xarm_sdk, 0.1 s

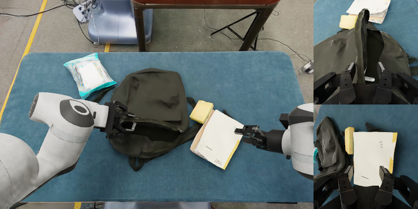R 395 -334 123, 33 54 -77, -39 -67 -63, 55. L 449 93 139, 9 -64 -76, -96 15 -24, 44. Camera 221 -17 851, 39 1 -92, -1 -100 -1
right.set_servo_cartesian([395.5, -333.5, 123.2, -140.7, -0.8, -30.8])
right.set_gripper_position(549)
left.set_servo_cartesian([449.4, 92.6, 139.5, -162.5, -37.0, -109.5])
left.set_gripper_position(443)

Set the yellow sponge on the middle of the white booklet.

right.set_servo_cartesian([436.6, -298.8, 117.5, -153.9, -0.4, -29.6])
right.set_gripper_position(700)
left.set_servo_cartesian([413.7, 100.0, 128.4, -155.6, -35.4, -113.5])
left.set_gripper_position(502)
